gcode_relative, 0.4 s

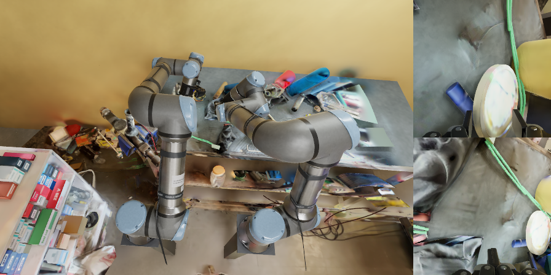R 570 -50 123, 5 50 -86, -30 83 47, 0. L 609 149 59, -50 27 -83, -72 40 56, 49. Camera -167 -18 1088, 51 1 -86, 6 -100 2

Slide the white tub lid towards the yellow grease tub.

T1 G91 G1 X-7.7 Y73.9 Z-47.2 A13.2 B3.8 C-12.9 S0.0
T2 G91 G1 X0.0 Y0.0 Z0.0 A0.0 B0.0 C0.0 S48.2
